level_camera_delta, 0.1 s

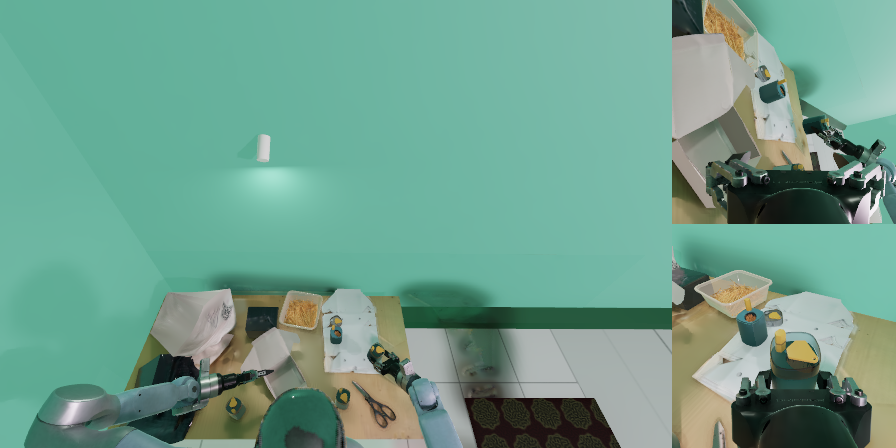R 199 1318 514, -43 59 68, 86 4 51, 56. L -225 1218 404, 84 41 36, 49 -85 -17, 104. Camera 1427, 2 72 70, 100 -2 0

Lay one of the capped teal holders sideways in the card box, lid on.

R471492495502488501459 L510505503497501497500
